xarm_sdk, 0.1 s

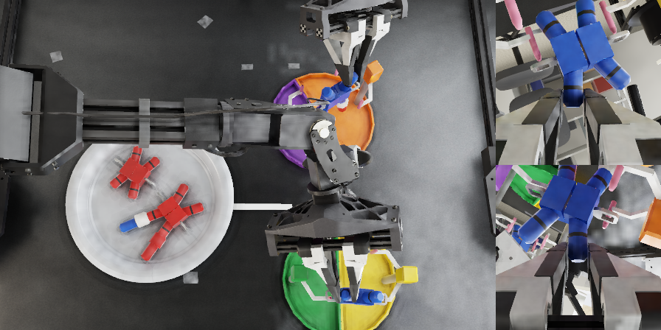R 157 -143 158, -71 -6 -70, 44 -82 -37, 14. L -131 -119 158, -79 -22 -58, -1 -93 36, 14. Camera -160 2 802, 28 0 -96, 0 -100 0
right.set_servo_cartesian([157.3, -142.9, 157.9, -152.6, 37.4, 45.7])
right.set_gripper_position(178)
left.set_servo_cartesian([-131.4, -118.6, 158.0, 147.8, 47.0, -25.3])
left.set_gripper_position(179)

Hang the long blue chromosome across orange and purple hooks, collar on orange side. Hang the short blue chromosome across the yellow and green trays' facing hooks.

right.set_servo_cartesian([148.9, -144.5, 161.8, -153.1, 37.8, 47.8])
right.set_gripper_position(0)
left.set_servo_cartesian([-133.4, -117.5, 153.2, 147.3, 46.9, -26.2])
left.set_gripper_position(0)
